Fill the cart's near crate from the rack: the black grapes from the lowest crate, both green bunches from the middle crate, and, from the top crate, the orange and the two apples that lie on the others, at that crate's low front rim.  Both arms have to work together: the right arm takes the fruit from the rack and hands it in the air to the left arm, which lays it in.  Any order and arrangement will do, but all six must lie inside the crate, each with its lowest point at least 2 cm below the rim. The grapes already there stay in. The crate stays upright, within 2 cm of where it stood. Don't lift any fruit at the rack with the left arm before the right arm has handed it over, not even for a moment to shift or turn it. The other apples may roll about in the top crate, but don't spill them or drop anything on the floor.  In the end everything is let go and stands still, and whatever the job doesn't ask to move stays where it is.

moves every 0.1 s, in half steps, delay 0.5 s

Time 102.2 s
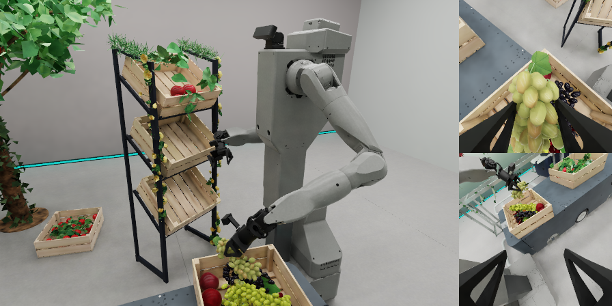C520 R487646600502547412408536517089e588625684 L499675463444579524547506588058e626603489

L496596445466498487490
L491622478473498490490
L490582500487498494490
L491528507
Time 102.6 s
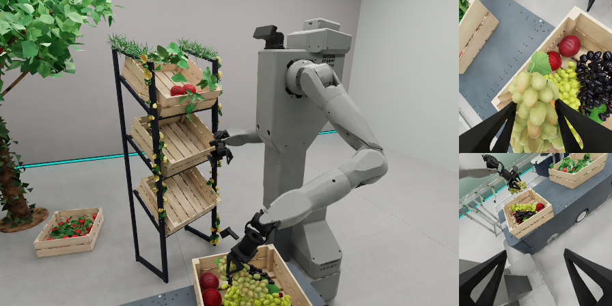C520 R487646600502547412408536517089e588625684 L501679445453588503549524584058e623599483

L491488495
L495482479
L496488485
L501498496
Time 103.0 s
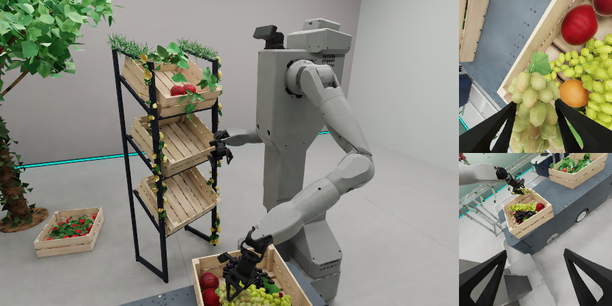C520 R487646600502547412408536517089e588625684 L502697432462590478552540575058e613603484

hold
hold
hold
L497526495
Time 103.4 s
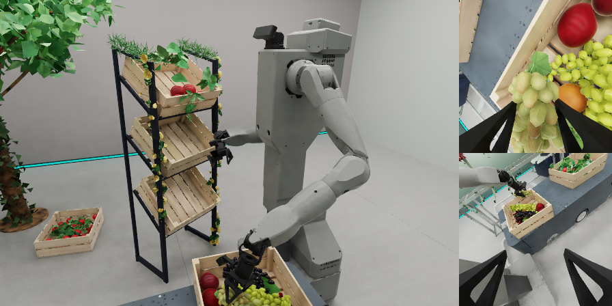C520 R487646600502547412408536517089e588625684 L501702434463590478552540576058e611606487

L491550491
L483574481
L475594492
L476584496
L476566498
L480552499
